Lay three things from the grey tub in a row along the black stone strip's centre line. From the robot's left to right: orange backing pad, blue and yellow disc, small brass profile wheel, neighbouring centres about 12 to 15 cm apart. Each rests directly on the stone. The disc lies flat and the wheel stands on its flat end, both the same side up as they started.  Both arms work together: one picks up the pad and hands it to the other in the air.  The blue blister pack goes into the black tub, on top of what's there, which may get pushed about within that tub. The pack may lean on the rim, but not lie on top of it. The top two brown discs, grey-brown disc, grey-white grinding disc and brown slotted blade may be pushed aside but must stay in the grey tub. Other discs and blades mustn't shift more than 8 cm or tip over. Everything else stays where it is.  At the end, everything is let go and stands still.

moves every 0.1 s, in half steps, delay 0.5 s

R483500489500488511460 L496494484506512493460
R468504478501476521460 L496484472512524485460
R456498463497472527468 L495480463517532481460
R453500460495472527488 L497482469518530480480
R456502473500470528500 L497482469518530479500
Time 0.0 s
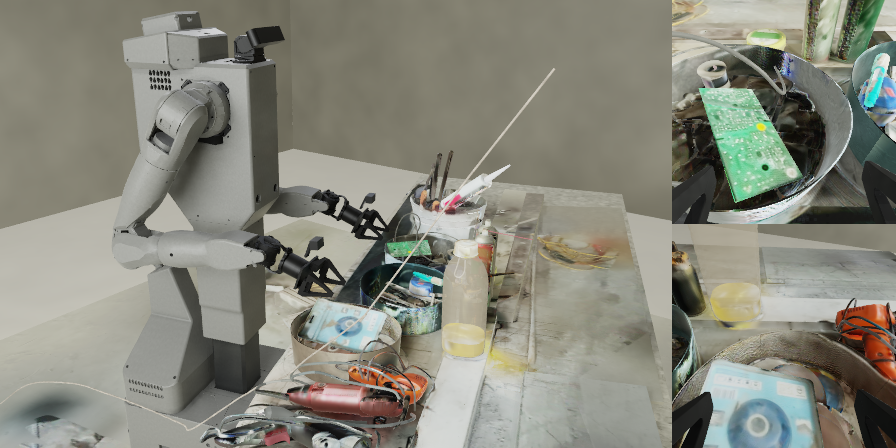C520 R504672620588532464464495407089e357666680 L543680739587540470467499406089e393665788

R455504472500470528500 L495480463516530479500
R455502465498470529500 L496480465516530479500
R456504467498468529500e462438363 L498480465517530481500
R452504467498468530500e464426360 L498478465517532481500
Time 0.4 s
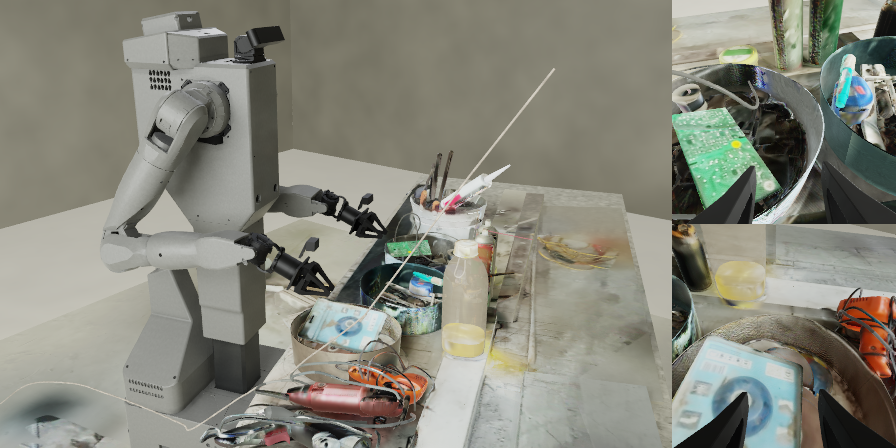C520 R499672615587544477478492403044e352664667 L542678732584535458452509413037e396665797

R448506464497466533500e466412355 L500476464518530479500
R442508457498464535500e468398350 L500476464517530477500
R439506456499462537500e474386348 L497478463516532479500
R436506453499462539500e480374347 L498478465514532480500
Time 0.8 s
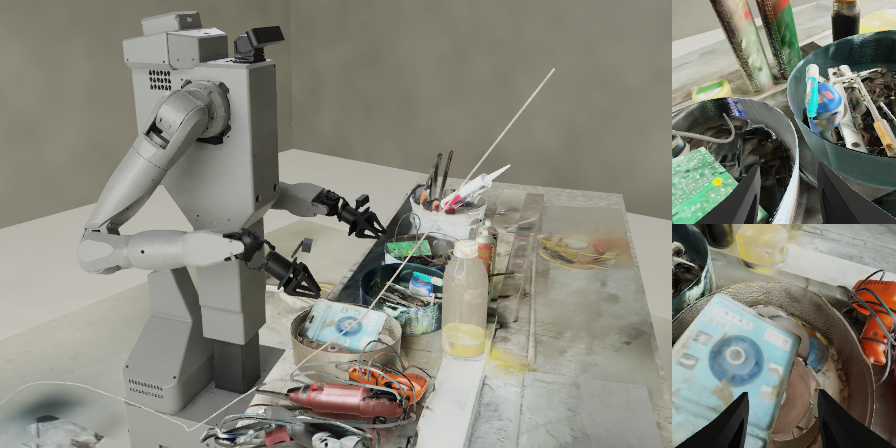C520 R491671610582558493499491400043e345658646 L540676725577530444437525427035e404663810

R433504452498460541500e490364350 L502476465516530479500
R432504448499458543500e498360356 L499478462516530479500
R430502449499456545500e507358363 L498476460516530479500
R446502458500466534500e510394398 L500476464513530478500
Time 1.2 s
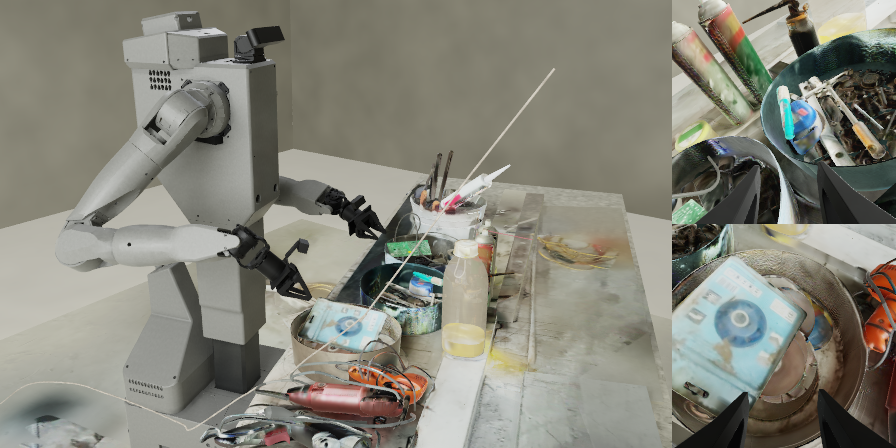C520 R484671606573568506517491402043e340646626 L538673717567528431427541446035e415662820

R464502471498476524500e510430435 L501478463513530478500
R480504482498488513500e507466468 L499482462516532479500
R493504494 L498482460516532479500
R496506499 L498480454513530478500
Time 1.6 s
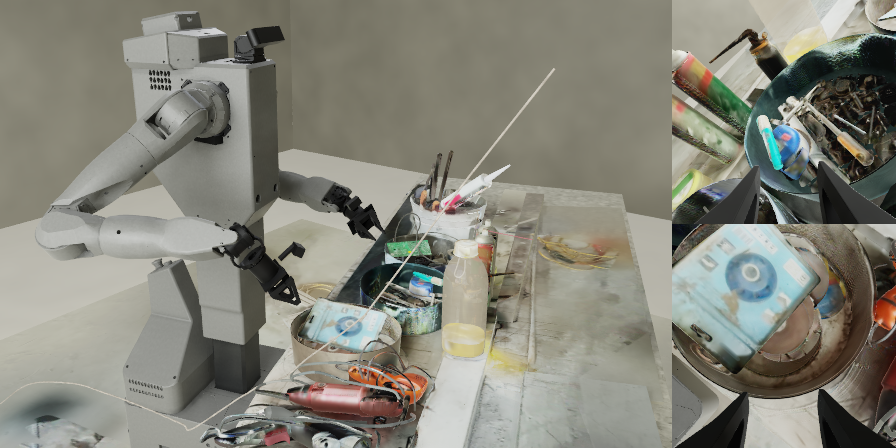C520 R476671600558579517535495406043e338632609 L536671709553529421423555468035e428660827

R496506499 L497484446513530478500
R496506499 L491490440513530478500
R496504499e499512509 L492488439513530478500
R497504499e500514511 L492490439511530479500
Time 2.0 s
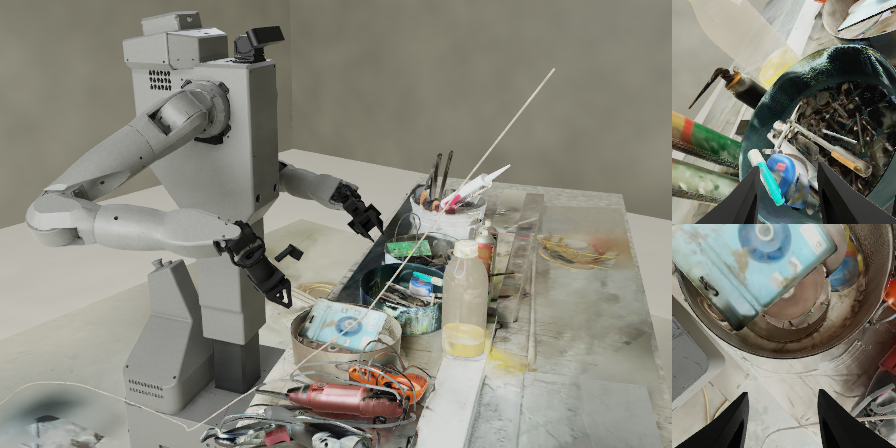C520 R471670595546586523547499412043e340620598 L534669702538533414426566492035e441658830

L492490439512532481500
L492492439512530481500
L494490436511530479500
L491490435511532479500
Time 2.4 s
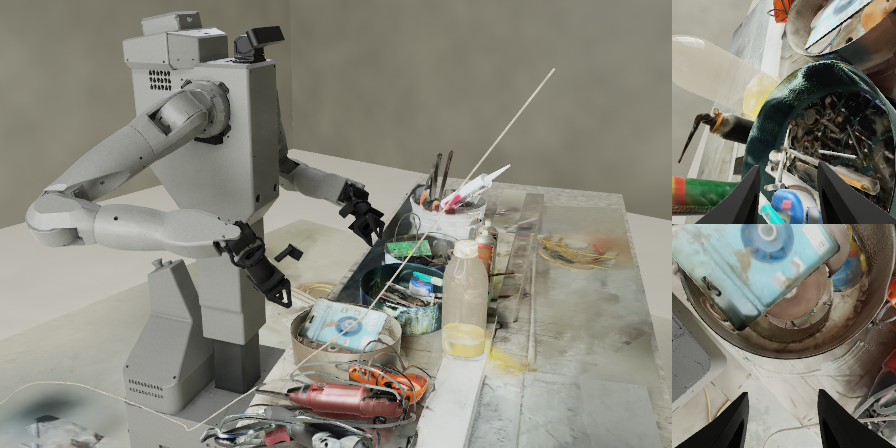C520 R471670596545586524547500412043e339621598 L531670692523539411436575516035e455657828

L490490433511532479500
L492488433511530479500
Re502514510 L490488431511530479500
Re502514510 L488490432510532481500
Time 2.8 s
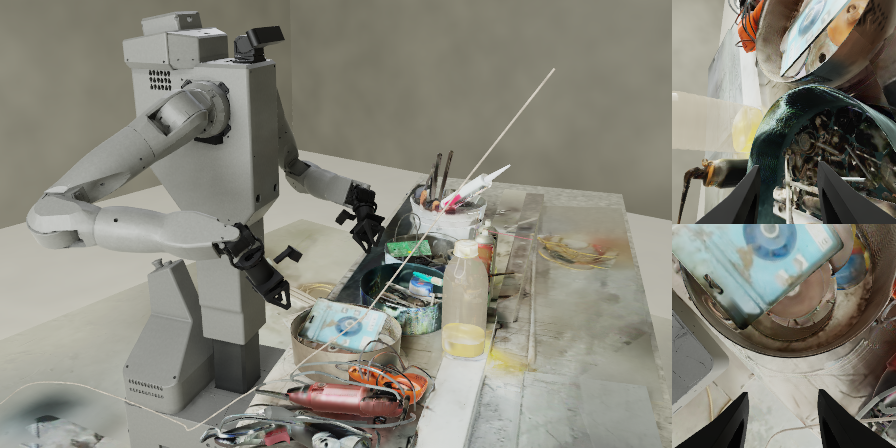C520 R471671596545586524547500412043e339622599 L528671681509547412451579537035e467658821

L488490432510532481500
L491494435512532481500
L489496436511532479500
L489508440510530481500
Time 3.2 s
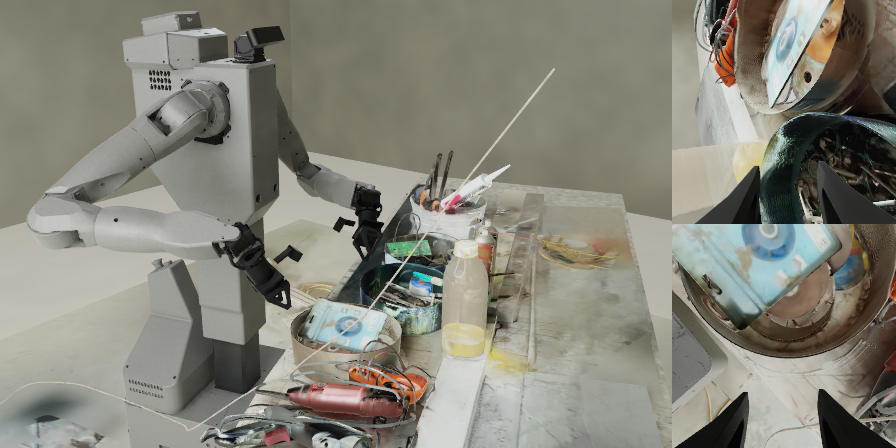C520 R471671596545586524547500412043e339622600 L525673670496556417471578555035e478658811

L489514447507524485500
L490516457506520487500
L494504472502512493500
L494504479502510495500
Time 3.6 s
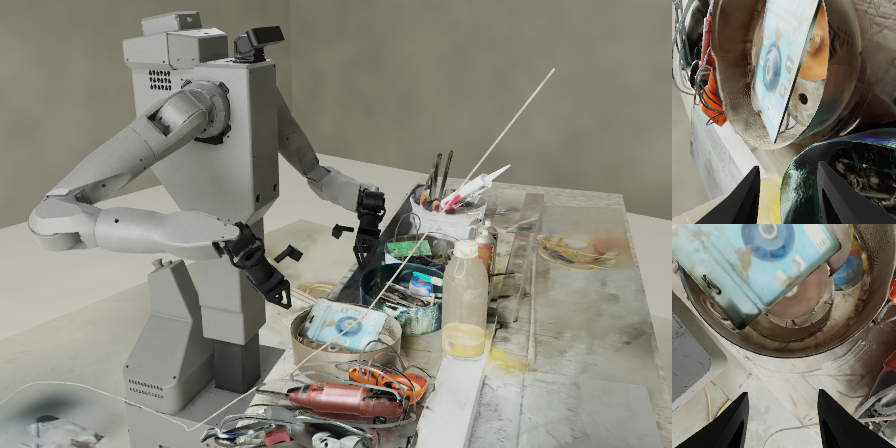C520 R471671596545586524547500412043e340624600 L521676660485566426494574567035e488658799

Re501512508 L495508481502510495500
Re502512510 L494510479504510492500
L495506481502508493500
L492502479501508496500
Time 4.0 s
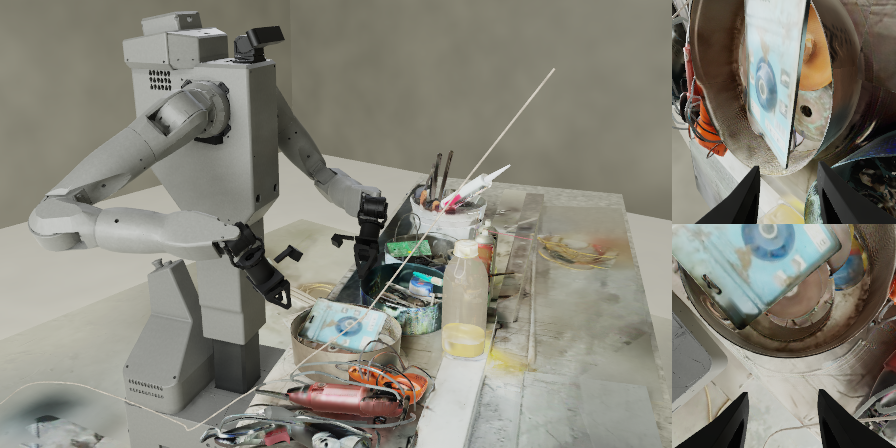C520 R471671596545586524547500412043e340624600 L520680651480572433512569571035e494656789

L493500481501508496500
L496502482501508496500
L494502483501508496500
L494498485
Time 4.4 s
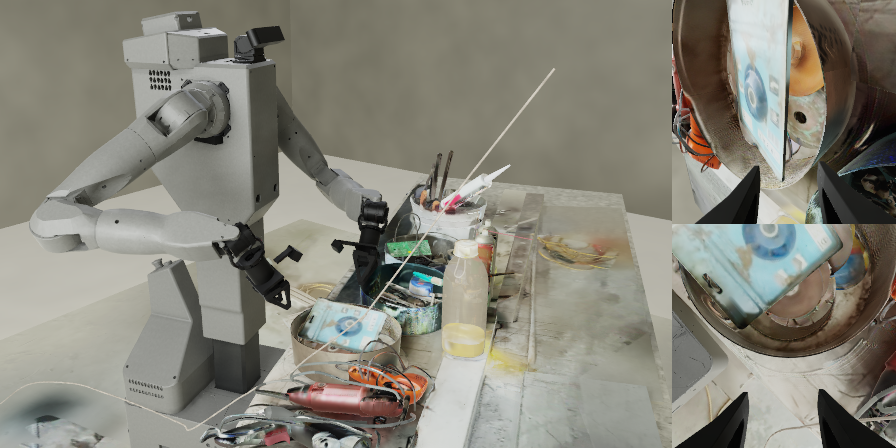C520 R471671596545586524547500412043e340625601 L519683650479575437518566573035e496656786

L496494489e513492495
L497492491e512492498
L499490492
L502488495
